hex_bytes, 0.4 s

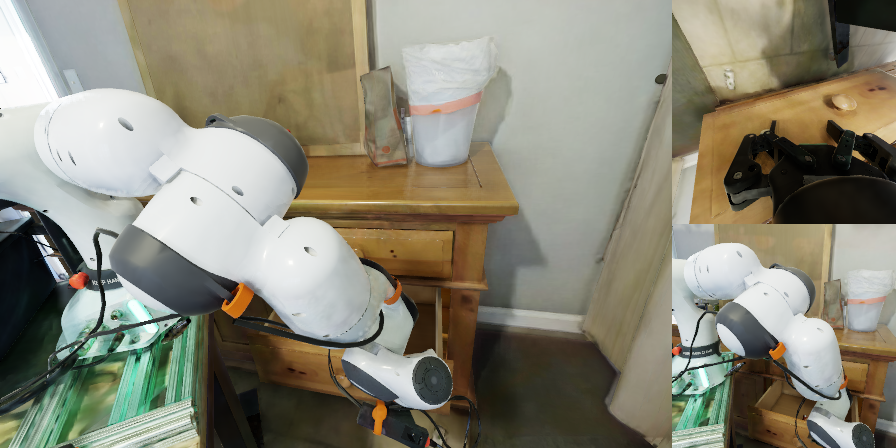R 29 739 524, -20 79 58, -89 -40 23, 87. Camera 354, -5 47 88, 99 11 0

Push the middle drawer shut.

6157FE9298057A4807000
